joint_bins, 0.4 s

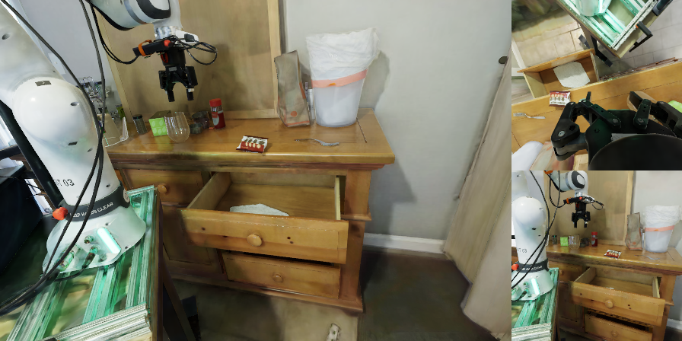R joints 23 -19 29 -139 7 113 7, 244 314 186, -8 -14 -99, -65 76 -5, 87. Camera 224 -584 354, 24 85 -47, 94 -32 -11

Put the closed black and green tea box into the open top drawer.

132 146 141 144 123 133 133 254
